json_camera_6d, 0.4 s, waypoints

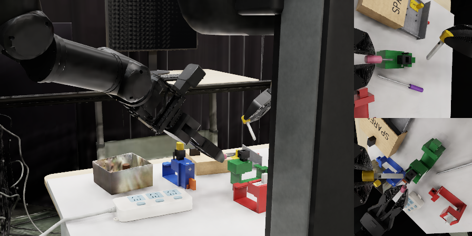R 182 0 1130, -73 65 -19, -11 -39 -91, 18. L 99 95 1058, 68 55 49, 47 19 -86, 12. Camera 400, 0 -98 -21
{"right": {"position": [0.182, 0.000, 1.130], "rotation": [0.669, 0.648, -0.365, -0.115, -0.394, -0.912], "gripper": 0.018}, "left": {"position": [0.099, 0.095, 1.058], "rotation": [0.568, -0.813, 0.129, 0.470, 0.191, -0.862], "gripper": 0.012}}

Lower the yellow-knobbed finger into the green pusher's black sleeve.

{"right": {"position": [0.175, -0.001, 1.096], "rotation": [0.554, 0.828, 0.083, 0.273, -0.086, -0.958], "gripper": 0.000}, "left": {"position": [0.098, 0.096, 1.058], "rotation": [0.566, -0.814, 0.129, 0.470, 0.190, -0.862], "gripper": 0.000}}
